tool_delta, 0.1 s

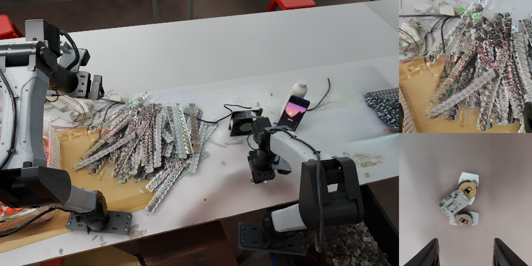R 224 792 373, 0 100 -1, 10 -1 -99, 45. L -319 519 501, 4 87 49, 100 0 -9, 98. Camera 842, 2 82 57, 100 -3 0

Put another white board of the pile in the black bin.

R501499508501500500501 L500500500500500500500
